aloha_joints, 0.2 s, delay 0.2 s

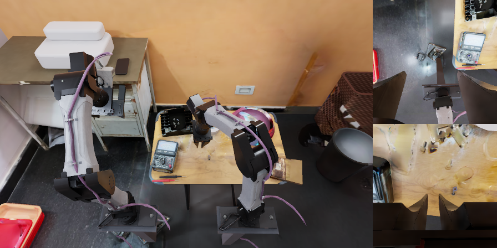R joints 29 104 76 -51 -1 25, 289 -48 66, 15 11 -98, 7 -99 -10, 18. L joints 10 85 111 -88 6 11, 273 269 312, 48 -1 -88, -3 -100 -1, 87. Camera -178 -24 905, 57 4 -82, 2 -100 -3
[0.177, 1.484, 1.939, -1.532, 0.099, 0.187, 1.00, 0.504, 1.814, 1.321, -0.891, -0.022, 0.445, 0.21]

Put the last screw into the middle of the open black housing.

[0.177, 1.484, 1.939, -1.532, 0.099, 0.187, 1.00, 0.467, 1.803, 1.185, -0.923, -0.005, 0.336, 0.20]
